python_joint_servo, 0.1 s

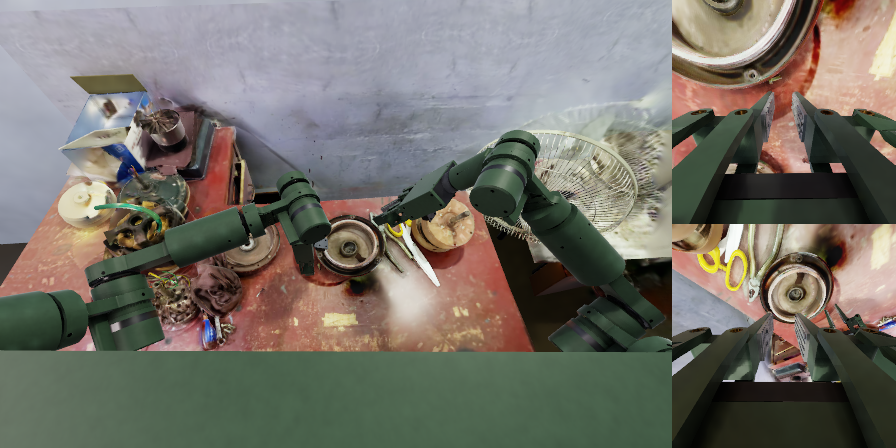R joints 136 -89 43 91 38 -90 4, 529 -113 188, 26 41 -87, -80 59 4, 27. L joints -122 -108 156 -61 -22 90 20, 467 68 33, 1 -1 -100, -100 -8 -1, 22. Torso joints 246. Base. Head 0 58. Camera 115 -3 811, 53 0 -85, 0 -100 0
right.servo_j([2.376, -1.551, 0.749, 1.588, 0.665, -1.577, 0.073])
right.gripper.move(0.027)
left.servo_j([-2.129, -1.892, 2.731, -1.060, -0.387, 1.563, 0.342])
left.gripper.move(0.022)
torso.move(0.246)
base.move(0.000, 0.000, 0.000)
head.move(0.000, 1.010)

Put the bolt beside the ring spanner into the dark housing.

right.gripper.move(0.029)
left.servo_j([-2.142, -1.892, 2.752, -1.051, -0.407, 1.553, 0.156])
left.gripper.move(0.024)
base.move(0.000, 0.000, 0.001)
head.move(0.000, 1.008)
